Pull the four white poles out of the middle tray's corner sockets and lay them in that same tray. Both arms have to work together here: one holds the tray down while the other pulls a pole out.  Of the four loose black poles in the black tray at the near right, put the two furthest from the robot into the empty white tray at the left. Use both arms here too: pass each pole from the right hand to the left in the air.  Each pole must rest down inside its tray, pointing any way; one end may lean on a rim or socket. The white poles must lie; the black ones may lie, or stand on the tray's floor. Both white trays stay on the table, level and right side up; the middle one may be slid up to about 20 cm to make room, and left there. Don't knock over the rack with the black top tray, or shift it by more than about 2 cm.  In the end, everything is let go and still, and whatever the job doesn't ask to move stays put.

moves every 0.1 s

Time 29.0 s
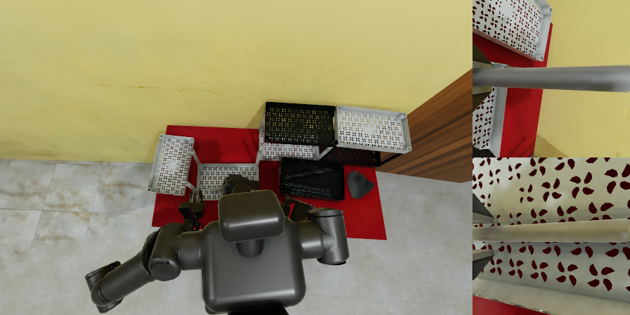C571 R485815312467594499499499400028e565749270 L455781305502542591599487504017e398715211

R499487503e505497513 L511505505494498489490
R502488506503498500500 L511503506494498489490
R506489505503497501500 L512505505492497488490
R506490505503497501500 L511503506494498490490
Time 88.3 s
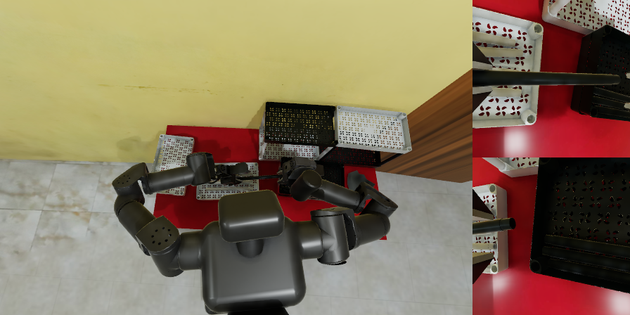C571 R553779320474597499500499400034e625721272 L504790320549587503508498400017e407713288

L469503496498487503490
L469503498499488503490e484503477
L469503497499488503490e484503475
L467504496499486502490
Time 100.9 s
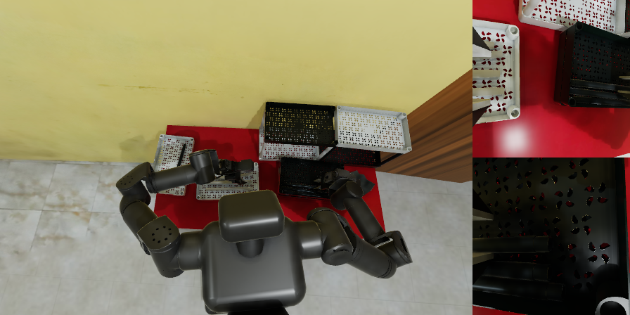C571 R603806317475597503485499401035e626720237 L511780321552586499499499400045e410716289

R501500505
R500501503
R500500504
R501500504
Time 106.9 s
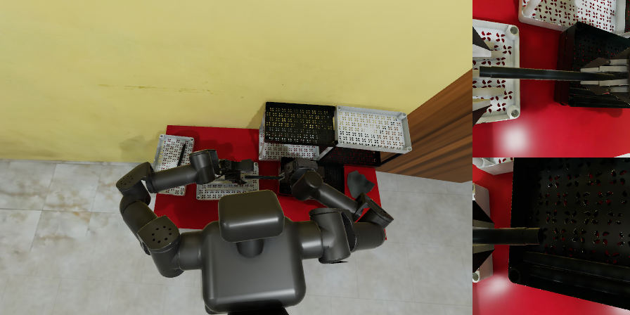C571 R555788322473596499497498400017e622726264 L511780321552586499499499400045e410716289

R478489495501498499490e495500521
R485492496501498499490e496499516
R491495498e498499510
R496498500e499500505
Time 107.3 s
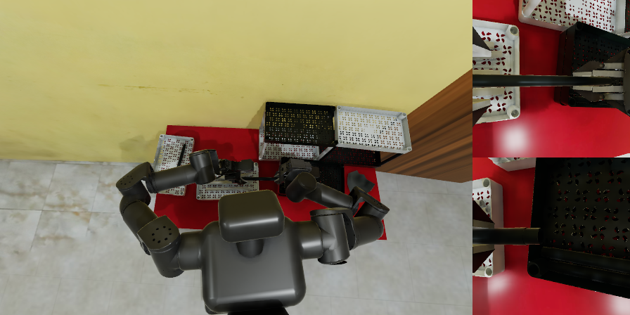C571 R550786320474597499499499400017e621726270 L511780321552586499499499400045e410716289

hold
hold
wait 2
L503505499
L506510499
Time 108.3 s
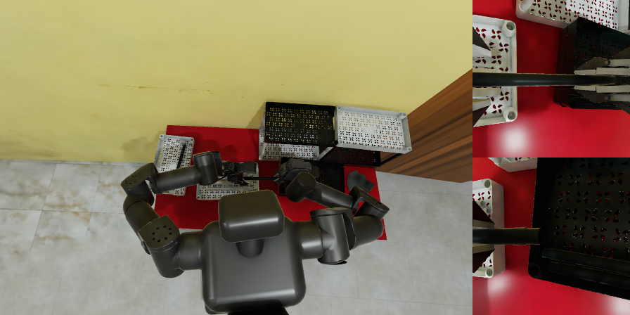C571 R550785320474597499500499400017e621726270 L514785321552586499499499400045e413719289

L504507498
L503506498
L503505499500501500500
L503505499
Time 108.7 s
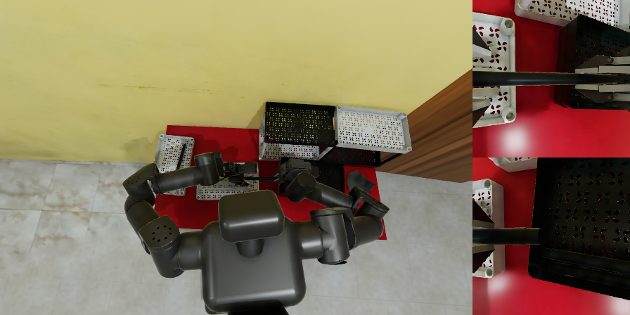C571 R550785320474597499500499400017e621726270 L515787321552586499499500400045e414720289

L503505498
L503504499
L502503499500500500460
L501502499500500500460
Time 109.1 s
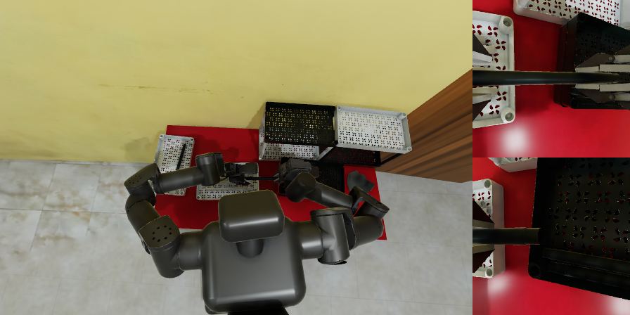C571 R550785321474597499500499400017e621726270 L515788321552586499499500400025e415720289

L501501499500500500466
L501501499500500500484
L501501499500500500484
L501501499500500500484
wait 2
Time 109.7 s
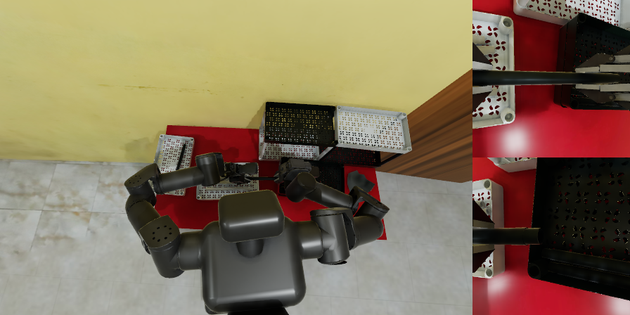C571 R550786321474597500499499400017e621726270 L515789321552586499499500400016e415720289

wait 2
R500500499500500500519
R500500499500500500519
R500499500500500500516
hold
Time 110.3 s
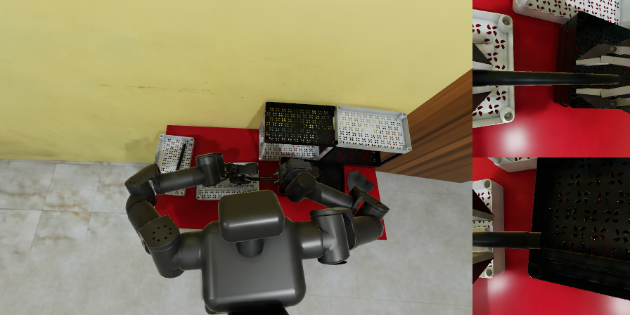C571 R550785321474597500500499400034e621726270 L516789320552586499499500400016e415720289

hold
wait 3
R501499499
R503495500
R505491500
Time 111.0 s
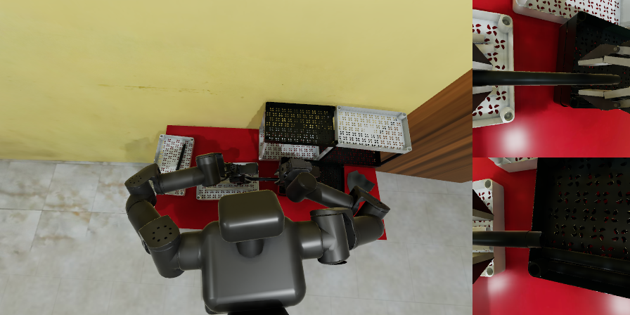C571 R551784320474597499500499400034e621725270 L516789320552586499499500400016e415720289

R506489501e509487507
R506488500e510486507
R506489503
R503493501
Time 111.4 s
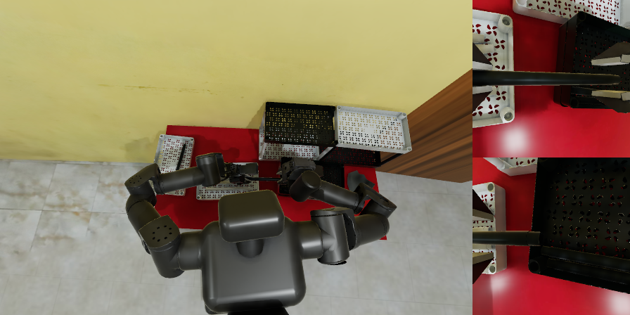C571 R553780320474597499500499400034e624721272 L516789320552586499499500400016e415720289

R502496501
hold
hold
hold
L492501500
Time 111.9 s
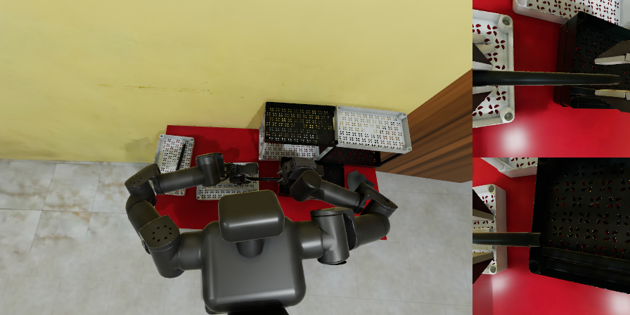C571 R553779320474597500500500400034e625721272 L515789320552586499499500400016e414720289

L484502499499498500490
L473504499499494502490
L468504498499492503490
L469503498499492502490
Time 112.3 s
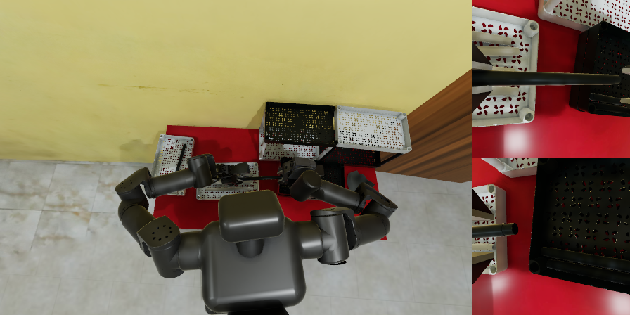C571 R553779321474597500499499400034e625721272 L504790320549587502507498400016e408718283

L469503498499490502490
L466504498499488503490
L465504497499488503490
L465504497499488503490
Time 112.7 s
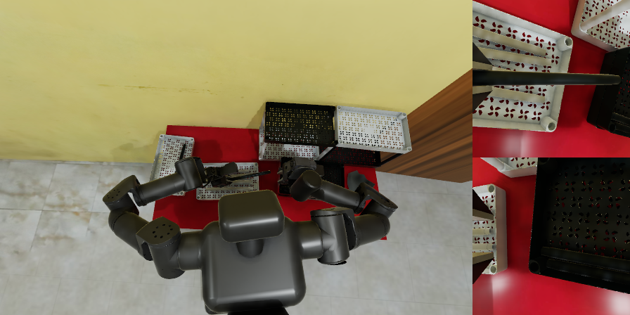C571 R553779320474597500499499400034e625721272 L490791319545589509524498403016e400716275

L464504498499487503490e485499473
L464504498499487502490e486499472
L464505497499487502490
L464505497499487502490
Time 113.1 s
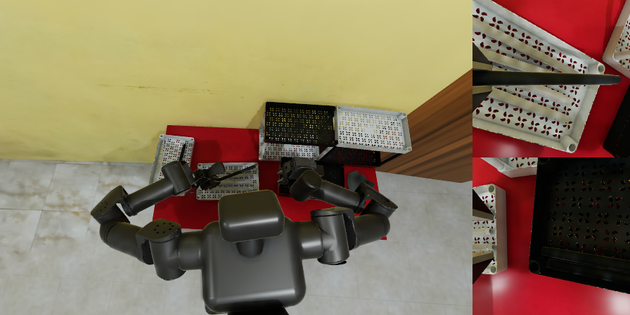C571 R553779320474597500499499400034e625721272 L475793318540590516542497409016e394714264

L465504498500487502490
L464504498500487502490
L464504498500487501490
L463505499500487501490
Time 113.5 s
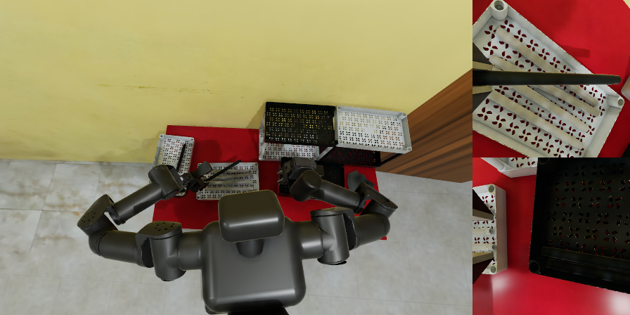C571 R553779320474597500499499400034e625721272 L461794318535591523558498419016e388708256

L462506501500487501490
L462506503500487501490
L462506504500487502490
L463506505501487501490
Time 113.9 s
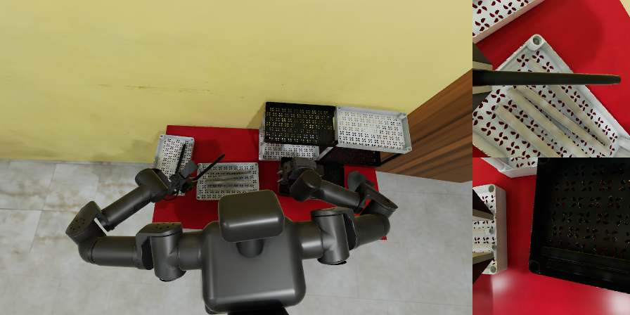C571 R553779320474597500499499400034e625721272 L446796319529591529572499431016e385702250

L463506506501487501490
L462507506501487501490e496492489
L463506507501487500490
L462507505501486500490
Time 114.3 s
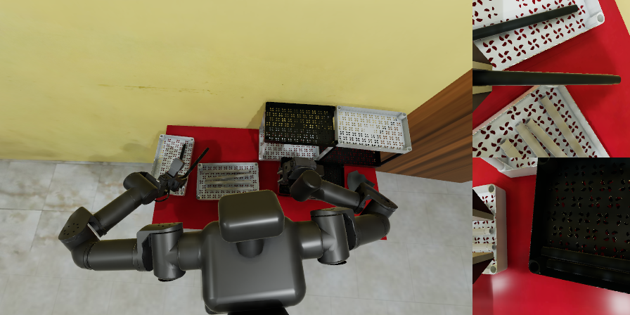C571 R553779320474597500499499400034e625721272 L431798322523590536584500446016e383698246

L462506506501487501490
L463507506501487500490
L463507507502487499490
L465507505502489500490
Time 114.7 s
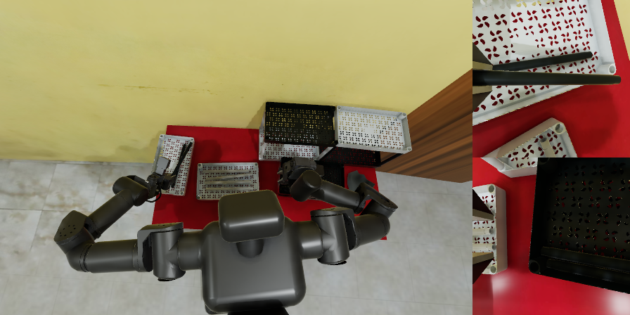C571 R553779320474597500499499400034e625721272 L417800326517589542593500462016e382694244

L477505502501493501490
L483506501501493500490
L484507502501493499490
L483507501501494500490
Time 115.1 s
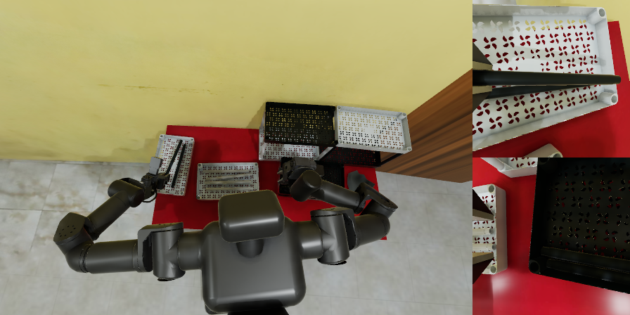C571 R553779320474597500499499400034e625721272 L409802327513588545596500472016e382694244

L487506501501496500490
L490506500500496500490
L493505499500497500490
L494504500500498500490
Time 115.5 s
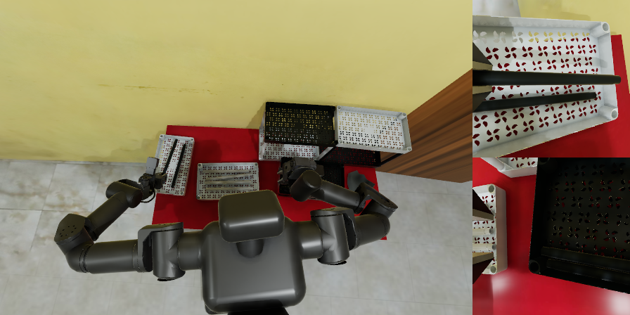C571 R553779320474597500499499400034e625721272 L405803328511588547597501476016e382694244

L496503499
L498503499500498500490
L497504500
L496505500500498499490
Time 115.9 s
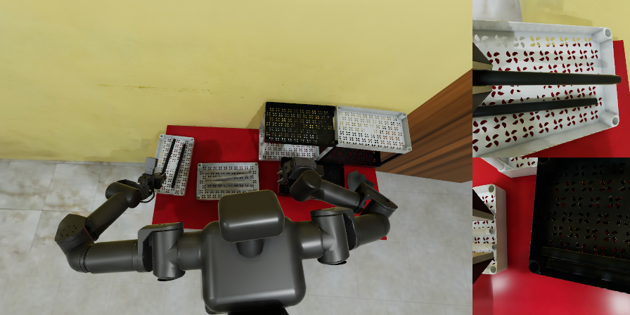C571 R553779320474597500499499400034e625721272 L404804328510588547598501479016e382695244

L496505500
L498504499
L500503499
L500502499
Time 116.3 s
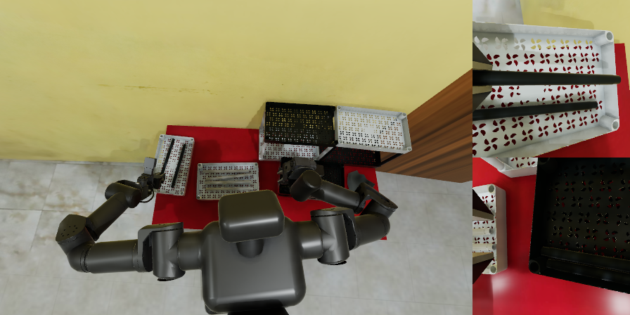C571 R553779320474597500499499400034e625721272 L403805328510588547598500479016e382696244

L500502499
L500502499
L500501499
L500501498
L501501498
L501502499
L501502499
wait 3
L500506498
L499510499
L500518498500499500490
L500524498
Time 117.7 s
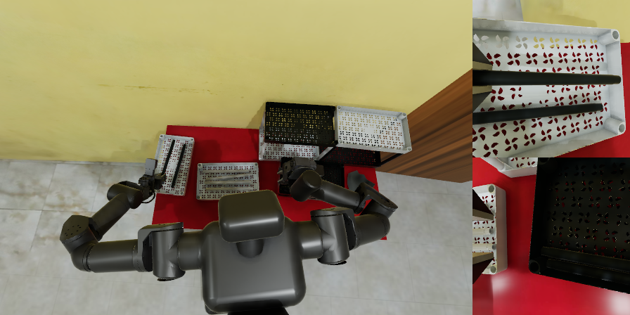C571 R553779320474597500499499400034e625721272 L403810328509587548598500480016e383699244

L501525497
L500522498
L500515499500499500516
L500509499500499500516
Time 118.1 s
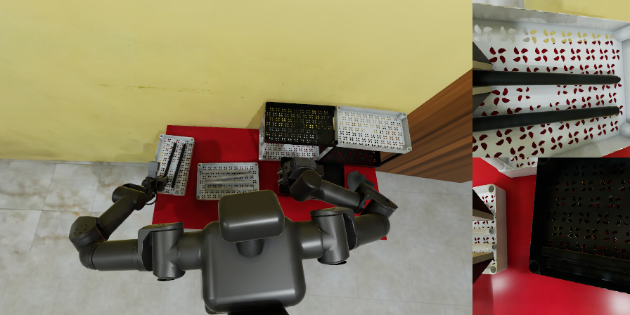C571 R553779320474597500499499400034e625721272 L403817327509588547598500481023e385705244

L500504500501500500513
L500502499
L500496499
L500490499
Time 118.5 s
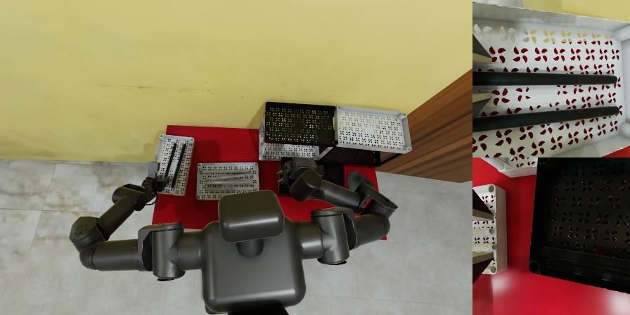C571 R553779320474597500499499400034e625721272 L403817327509587548598500481031e385704244

L500476498
L499465497
L496456491
L494453485
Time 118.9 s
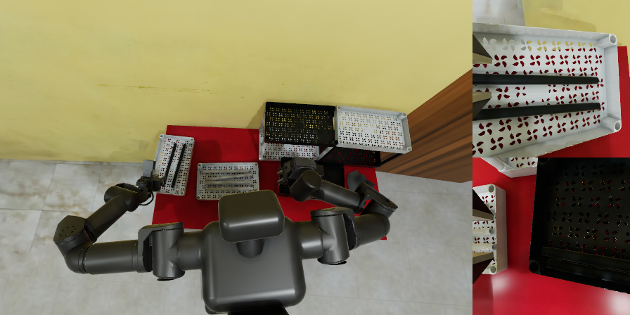C571 R553779320474597500499499400034e625721272 L402802325509587548598500481031e381691242

L494460483
L495468484
L498483488
L499493494
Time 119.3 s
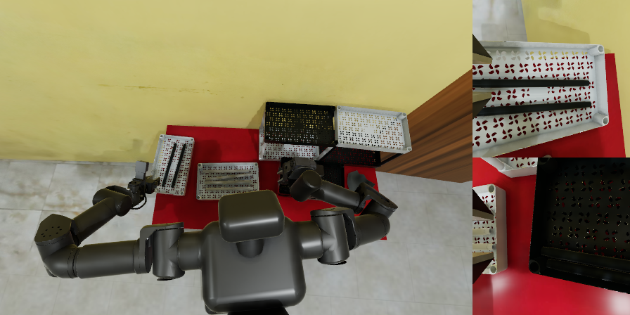C571 R553779320474597500499499400034e625721272 L400791320509587548598501481031e380676241

L501499497
hold
hold
hold
